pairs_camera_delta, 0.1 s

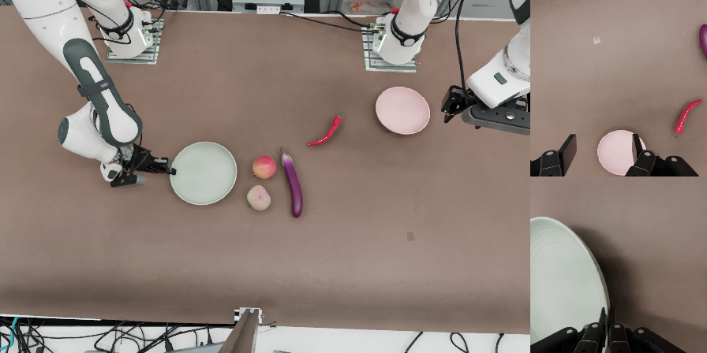R -315 -16 1072, 55 29 78, -84 12 54, 5. L 438 -124 703, 6 31 95, -96 -24 14, 63. Camera 1051, 0 -32 -95

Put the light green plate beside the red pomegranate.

R: position x=-1 y=-13 z=-22 rotation rx=+0.1 ry=-0.7 rz=-0.8 grip=-5 | L: position x=-26 y=-23 z=+39 rotation rx=-1.0 ry=-0.6 rz=+1.6 grip=-1
